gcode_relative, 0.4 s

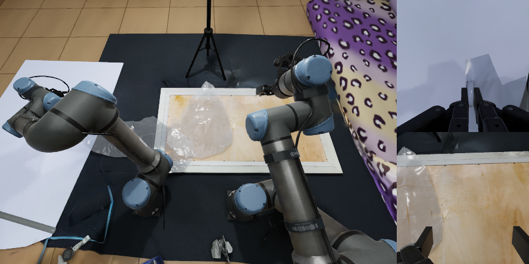R 369 -303 424, 47 0 -88, 0 -100 0, 88. L 384 725 115, 0 0 -100, 10 -100 0, 8. Camera -137 -40 1051, 46 3 -89, 4 -100 -1

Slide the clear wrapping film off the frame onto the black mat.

T2 G91 G1 X-16.4 Y134.8 Z-33.6 A0.3 B-0.1 C-0.8 S0.2
